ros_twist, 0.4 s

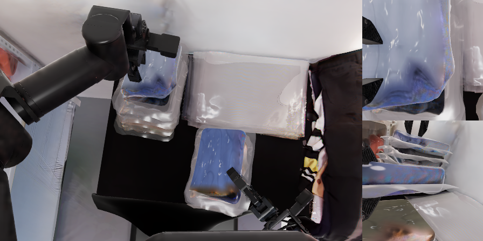R 229 -121 166, 71 62 -33, -5 -42 -91, 38. L 517 195 235, -1 0 -100, -99 11 1, 50. Camera 169 37 1044, 24 2 -97, 8 -100 0

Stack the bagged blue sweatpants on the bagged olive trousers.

right_twist: {linear: {x: -0.010, y: -0.006, z: -0.030}, angular: {x: -0.01, y: 0.00, z: 0.00}}
right_gripper: {position: 0.000}
left_twist: {linear: {x: 0.000, y: 0.000, z: 0.000}, angular: {x: 0.00, y: 0.00, z: 0.00}}
left_gripper: {position: 0.050}
